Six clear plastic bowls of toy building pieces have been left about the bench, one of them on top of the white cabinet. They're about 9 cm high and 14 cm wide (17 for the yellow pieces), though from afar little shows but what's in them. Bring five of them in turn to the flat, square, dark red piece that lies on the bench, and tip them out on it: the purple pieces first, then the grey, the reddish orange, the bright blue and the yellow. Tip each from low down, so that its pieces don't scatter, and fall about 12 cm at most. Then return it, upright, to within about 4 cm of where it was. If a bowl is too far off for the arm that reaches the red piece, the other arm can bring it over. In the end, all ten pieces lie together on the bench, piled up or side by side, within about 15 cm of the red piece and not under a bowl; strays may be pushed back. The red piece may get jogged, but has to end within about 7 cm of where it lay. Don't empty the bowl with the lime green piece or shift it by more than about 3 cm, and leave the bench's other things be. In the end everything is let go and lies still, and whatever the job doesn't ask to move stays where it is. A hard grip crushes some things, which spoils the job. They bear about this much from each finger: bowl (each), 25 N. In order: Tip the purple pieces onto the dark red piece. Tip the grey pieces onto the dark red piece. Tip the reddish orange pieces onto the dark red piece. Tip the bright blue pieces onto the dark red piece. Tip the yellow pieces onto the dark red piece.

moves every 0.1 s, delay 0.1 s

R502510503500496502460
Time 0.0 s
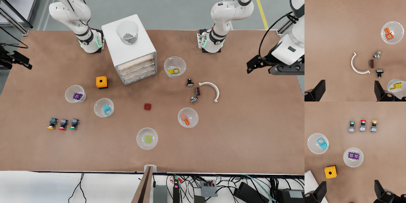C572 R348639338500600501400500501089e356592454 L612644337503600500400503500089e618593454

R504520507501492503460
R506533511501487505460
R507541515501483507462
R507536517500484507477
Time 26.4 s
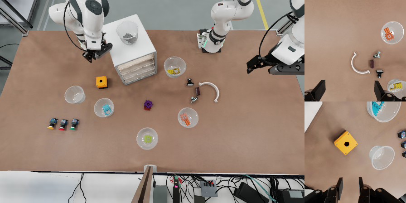C572 R399690387461591488455469416034e359595490 L612644337503600500400503500089e618593454

R551446549503500497500
R551447549503500498500
R552448550503500498500
R553450551504500498500
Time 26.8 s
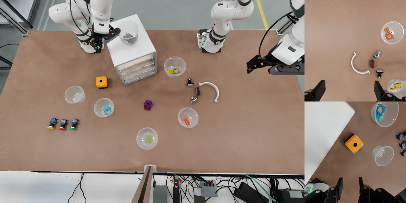C572 R413674397461591487455468417034e358596493 L612644337503600500400503500089e618593454

R551460549505499497500
R549471546506499497500
R547480542507500498500
R536490534507500499500
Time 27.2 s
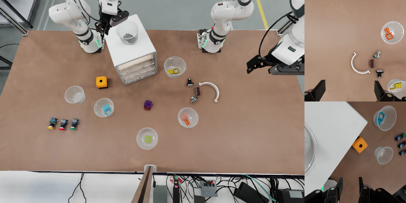C572 R424662407462591484454467417034e359597494 L612644337503600500400503500089e618593454

R537496534508500499500
R540499536508500499500
R544500541508500499500
R537500537508499499500
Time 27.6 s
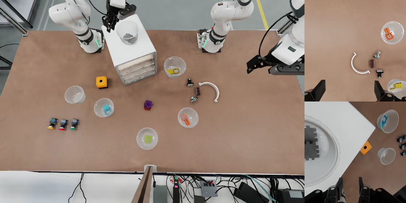C572 R433659413462591484454466418034e362596491 L612644337503600500400503500089e618593454

R537500539508499499500
R538500540508499499500
R542500544508499499500
R535500538508499499500
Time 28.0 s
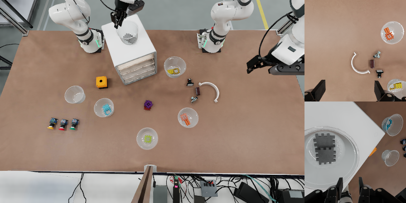C572 R443659420463591484454466418034e365595486 L612644337503600500400503500089e618593454

R534500538508500500500
R531500535508500500500
R530500534508500501500
R527500531507499501500
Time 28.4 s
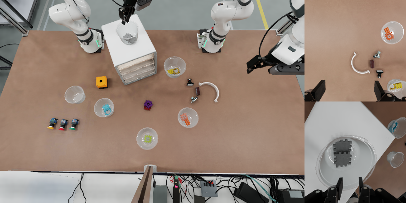C572 R454659428464592485453468418034e369594480 L612644337503600500400503500089e618593454

R521499525506499501500
R517498520505498502500
R513498518505498502500
R511498517505498502500
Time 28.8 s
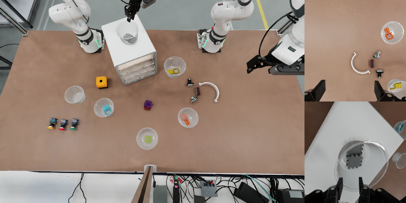C572 R461660433465593487452470417034e372593475 L612644337503600500400503500089e618593454

R509498517504499502500
R508497516504499502500
R508497516504498502500
R508497516504498502500
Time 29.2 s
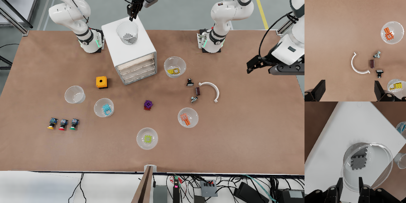C572 R463660435465593488452471417034e373593472 L612644337503600500400503500089e618593454

R506498515504498503500
R503498513504498503500
R501498512504498503500
R500497511504498502500
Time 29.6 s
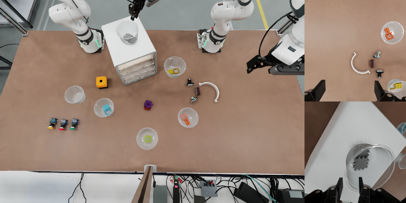C572 R465660436464593488452471417034e375593469 L612644337503600500400503500089e618593454

R499497512503498502500
R499497512503498502500
R500497511503498502500
R501499508503498501500
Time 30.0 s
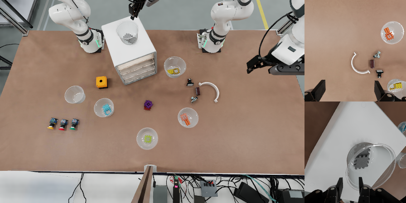C572 R465659438463592488453471417034e375594468 L612644337503600500400503500089e618593454

R501500505
R501501502
hold
hold
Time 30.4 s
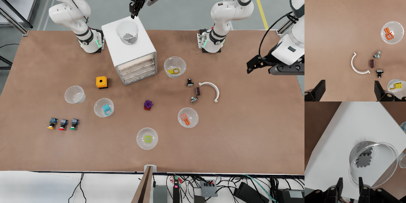C572 R465659439463592490454472415034e376594467 L612644337503600500400503500089e618593454

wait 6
R496514497
R493528494
R493531493
R489538493
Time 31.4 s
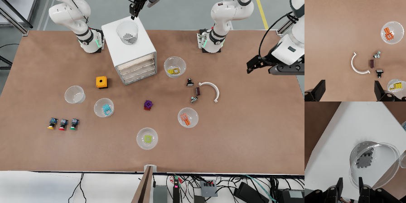C572 R465661439462592490455473415034e376594466 L612644337503600500400503500089e618593454

R486540494
R485536494
R484531494497499498500
R486519494496499498474
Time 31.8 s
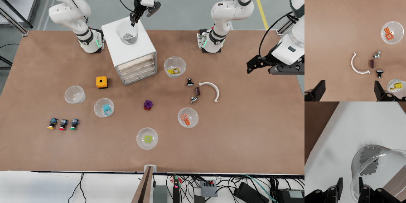C572 R464672438461592493454474415034e375594466 L612644337503600500400503500089e618593454

R488510495496499498474
R491504496496499498475
R493502497497499497491
R494502497497499497500
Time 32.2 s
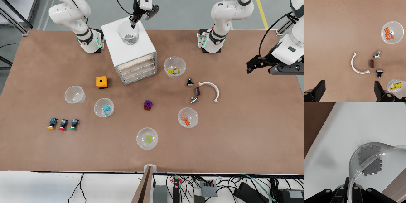C572 R461676437461592492454473415008e374593469 L612644337503600500400503500089e618593454

R494502496498499497500
R494497496497499498500
R496491498497499499500
R498480499
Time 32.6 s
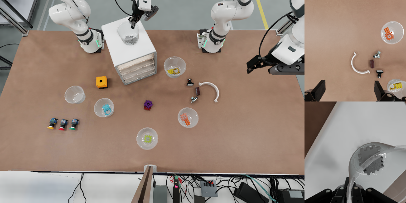C572 R460677437462592492454474415008e373593471 L612644337503600500400503500089e618593454

R500472501
R500463501
R500455502
R500463502
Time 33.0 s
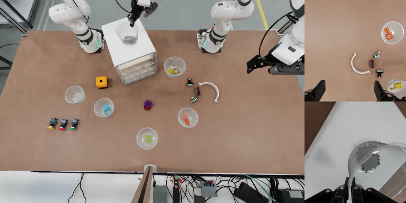C572 R460672436463592489455472415008e372593474 L612644337503600500400503500089e618593454

R500474502
R500485501
R499491501
R499492501
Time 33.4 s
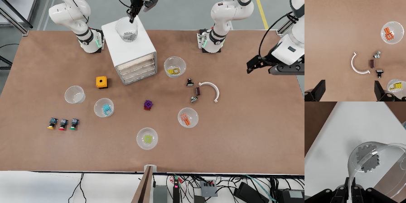C572 R460666436464593489455472415008e372593474 L612644337503600500400503500089e618593454

R499492501
R500493501
R501495500
R501497500
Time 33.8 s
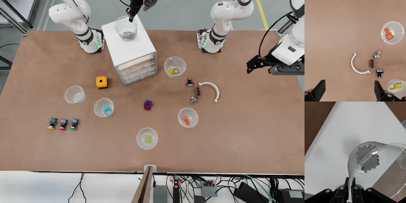C572 R460664437463592489455472415008e372593474 L612644337503600500400503500089e618593454

hold
hold
R501502499
R501502499
R501502499
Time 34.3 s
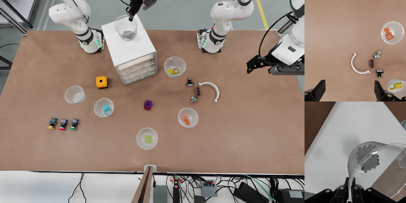C572 R460663437463592489454472415008e372593474 L612644337503600500400503500089e618593454

R501502500
R502502500
R502502501
R502502501
R502501500
hold
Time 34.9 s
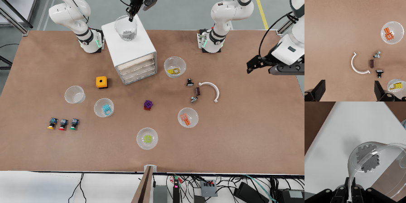C572 R460664437463592490455472415008e372593474 L612644337503600500400503500089e618593454

hold
hold
hold
hold
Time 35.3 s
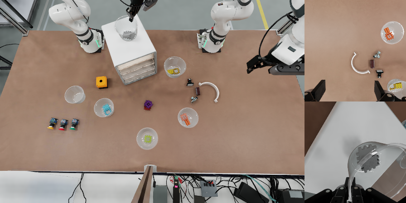C572 R460664437463592490455473415008e372593473 L612644337503600500400503500089e618593454

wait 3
R507498490501502496500
R515496481504502491500
R525494471506503486500
R530493466509503483500
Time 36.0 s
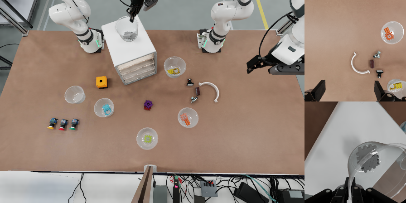C572 R462663434466594491452475416008e372593473 L612644337503600500400503500089e618593454

R528494469510503484500
R529493468511502484500
R530492468512502483500
R529492470511501483500
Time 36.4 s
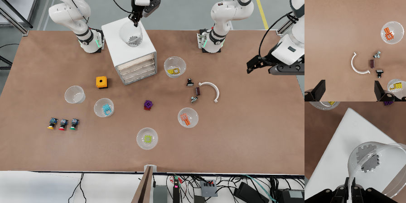C572 R470661423480598499446489417008e373593468 L612644337503600500400503500089e618593454

R529491468511501482500
R529490466511501482500
R527490469510501483500
R527491466510501482500
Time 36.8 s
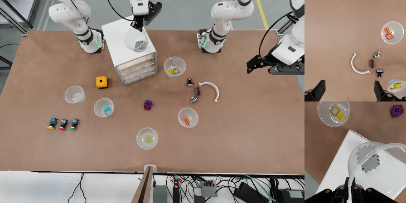C572 R477659414494599509443504418008e374593462 L612644337503600500400503500089e618593454

R528492464511501482500
R525493467510501483500
R525498464511501482500
R526502463511501482500
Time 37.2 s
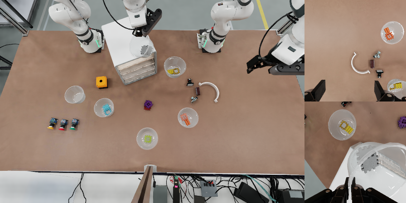C572 R484657401512597519442523422008e375594453 L612644337503600500400503500089e618593454

R524504465510501483500
R522512466509500483500
R521519467509500484500
R520525467509500484500
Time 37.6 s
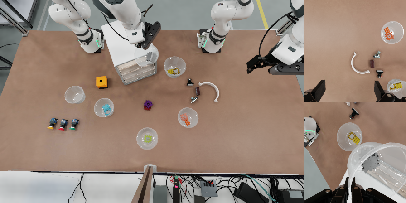C572 R489659392525593528444537426008e376596445 L612644337503600500400503500089e618593454

R515519477506500488500
R514523479506500489500
R514526480505500489500
R514530478505501488500
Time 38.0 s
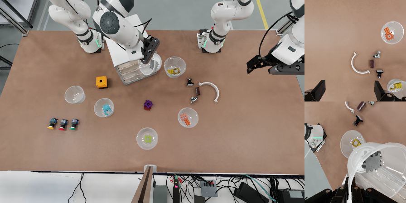C572 R493667382537586536449550430008e376600435 L612644337503600500400503500089e618593454

R511525483504501490500
R509530482504501490500
R509532481504501490500
R509536479504501489500
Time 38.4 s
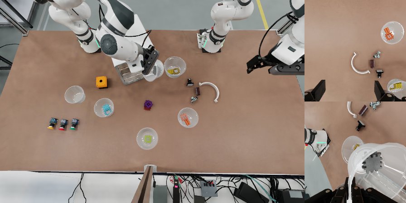C572 R496675376543581539452558434008e377603428 L612644337503600500400503500089e618593454

R507529484503500491500
R507532483504500491500
R508533482504501490500
R511535478505501489500
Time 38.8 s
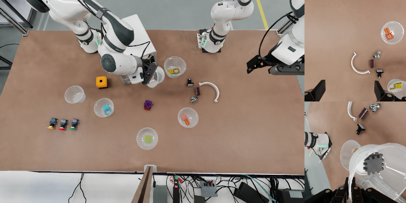C572 R497686370550575544457565438008e377608420 L612644337503600500400503500089e618593454

R509527482503501491500
R510528480504501491500
R512529479504501490500
R512533476504501489500
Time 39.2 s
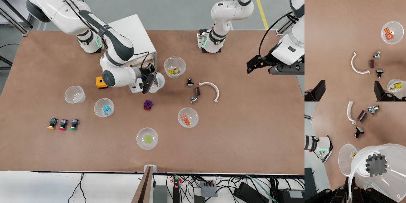C572 R498695365554570547460570441008e378613413 L612644337503600500400503500089e618593454

R511527480503501491500
R511530479503501490500
R512531478504501490500
R512534476504501489500
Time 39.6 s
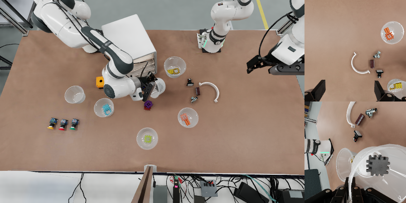C572 R500705360559563549465576445008e378621405 L612644337503600500400503500089e618593454

R511527481503500491500
R508528479505500487500
R505528477507500484500
R503522480507500485500
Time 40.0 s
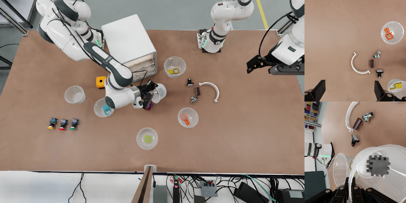C572 R501715353564556552470581449008e379632398 L612644337503600500400503500089e618593454

R498514482508500483500
R495504486508500482500
R495495491507499482500
R495491494506499483500
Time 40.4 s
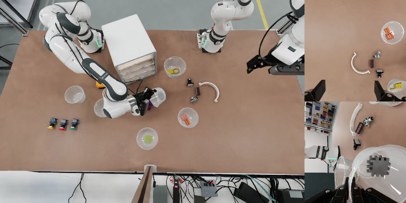C572 R498722347572541556483589457008e377644391 L612644337503600500400503500089e618593454

R496490497505500484500
R497490498505500485500
R497492500505500486500
R496493500505500486500
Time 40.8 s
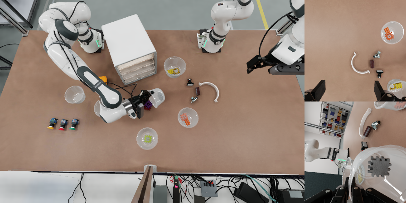C572 R495721344577528558494593463008e373650388 L612644337503600500400503500089e618593454

R496494499505500485500
R495495498505500485500
R495495498505500485500
R496495498505500485500
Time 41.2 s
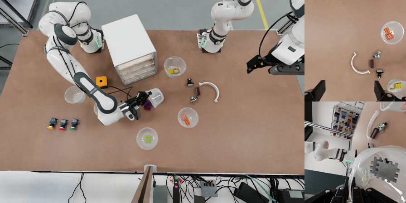C572 R491720342579516559505594468008e369656386 L612644337503600500400503500089e618593454

R500495499504500488500
R501496500504500489500
R501495500504501489500
R502495501503501490500
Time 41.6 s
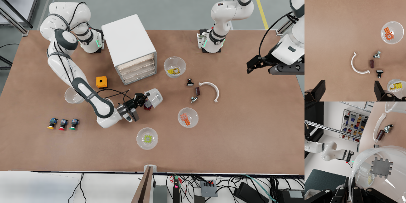C572 R488721341580507560513595472008e368662385 L612644337503600500400503500089e618593454

R500496501503501490500
R499496500503500489500
R499496500504500489500
R502496501503500491500
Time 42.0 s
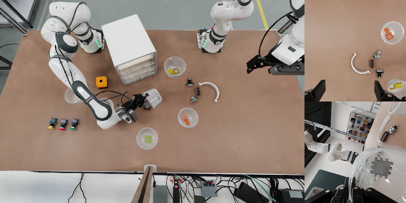C572 R486721340580499560520595475008e367666384 L612644337503600500400503500089e618593454

R505497502502501493500
R508496504501501495500
R508494505500500496500
R508493505500500497500
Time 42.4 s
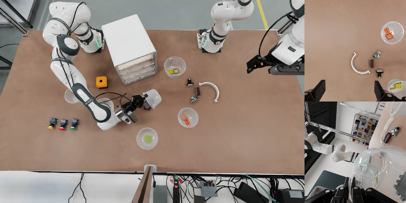C572 R485721339580494559524594477008e366670384 L612644337503600500400503500089e618593454

R507494505
R507497505
R505500505
R504501505
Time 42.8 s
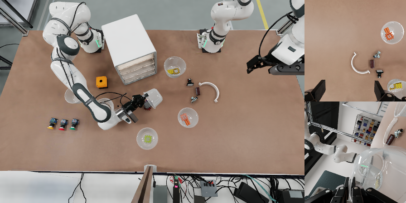C572 R486719339580492559526594477008e367670384 L612644337503600500400503500089e618593454

R502502504
R500502502
R499502501
R499502500
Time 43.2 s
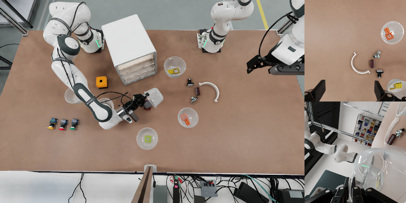C572 R487719340580491559527594477008e367670384 L612644337503600500400503500089e618593454

R499502500
R499501500
R499501500
hold
hold
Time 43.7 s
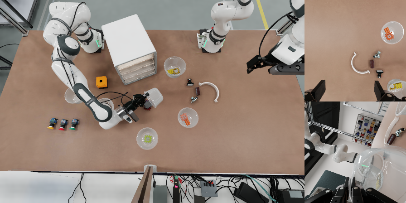C572 R487720340580491559527594478008e367670384 L612644337503600500400503500089e618593454

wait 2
R505489504498500504500
R511479509496500506500
R515463520493500511500
R516449530491500516500
R509439540489499520500
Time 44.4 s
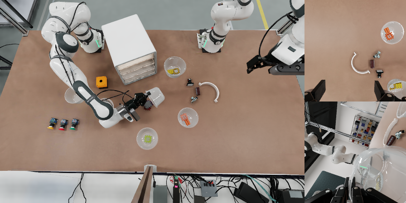C572 R491715342581496558523594474008e367662385 L612644337503600500400503500089e618593454

R500436548488499523500
R492437552487500525500
R488440553487501525500
R486443553487501525500
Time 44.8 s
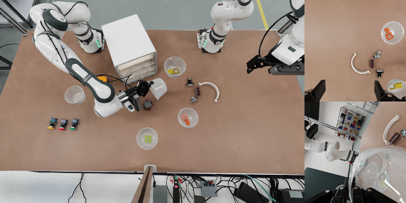C572 R495698351580514558510593464008e365639391 L612644337503600500400503500089e618593454

R487444553487502525500
R489444552486502525500
R490442551486502525500
R490442550485502525500
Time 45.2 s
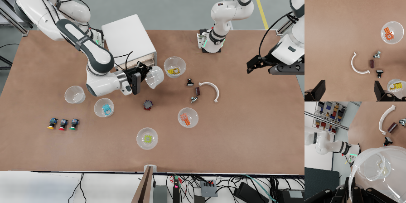C572 R492679368573541555489586450008e366611413 L612644337503600500400503500089e618593454

R490442551484501526500
R487446552484500526500
R484452551483499527500
R483462549483499527500
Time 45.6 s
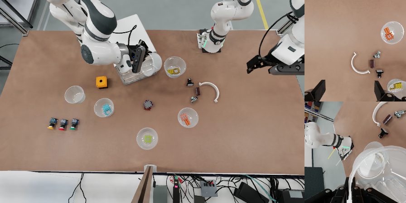C572 R491665380564560548473576441008e369598435 L612644337503600500400503500089e618593454

R483470547483499526500
R487480534487500520500
R486486533487499520500
R484490535487499521500
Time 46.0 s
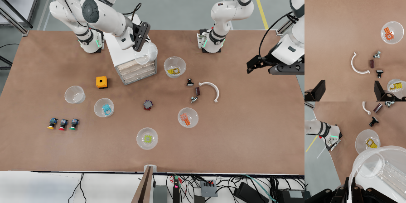C572 R487656395546581537458557429008e373594456 L612644337503600500400503500089e618593454

R482494540486498523500
R482494543484498525500
R480496544482498526500
R478496544481498526500
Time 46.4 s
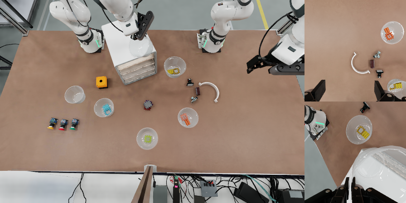C572 R483658406527592530451540423008e375594466 L612644337503600500400503500089e618593454

R476496542481498525500
R474497539481498525500
R471498537481498525500
R470498535482498525500
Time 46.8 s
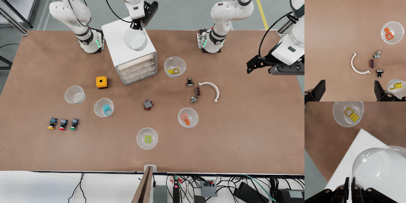C572 R476661420503599517447516416008e377595477 L612644337503600500400503500089e618593454

R469498534482498524500
R468498533481498524500
R471502528482498521500
R475505522484499518500
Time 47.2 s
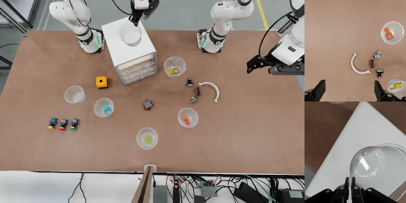C572 R467666431479598505450493414008e378597485 L612644337503600500400503500089e618593454

R479506515486499514500
R486499507488499509500
R491497502490500506500
R496496500491500503500
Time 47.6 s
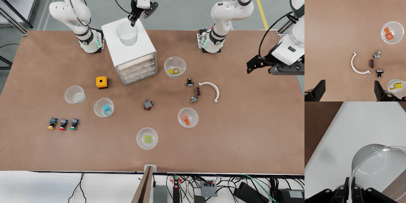C572 R461672436466594497453481414008e379599491 L612644337503600500400503500089e618593454

R498498500492500503500
R498500500492500503500
R498501499492500503500
R498504498493499502500
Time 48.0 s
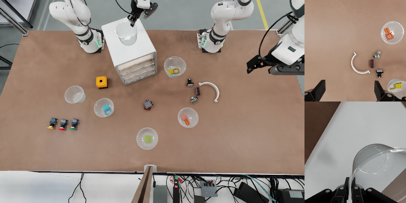C572 R461673437465594496453479414008e379599492 L612644337503600500400503500089e618593454

R498506497493499502500
R498508497493499502500
R498509497493499502500
R498509496493500502500
